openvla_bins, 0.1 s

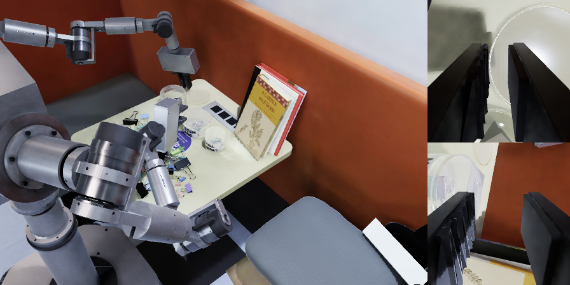R -103 -96 1264, 33 -36 87, 12 -90 -41, 31. L -107 -231 1544, 21 66 73, 89 18 -42, 13. Camera 939, -1 -72 -69

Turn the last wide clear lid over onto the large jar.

128 128 128 128 128 128 107 128 128 129 128 128 128 38
